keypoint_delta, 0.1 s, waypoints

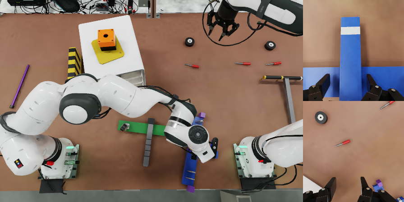R 291 672 578, -6 100 -8, 81 1 -59, 49. L 233 1003 109, 20 98 -4, -26 1 -97, 70. Camera 1039, 0 93 36, 100 1 0

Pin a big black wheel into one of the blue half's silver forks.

R500500500496499503503500498 L500495497500500502496502494
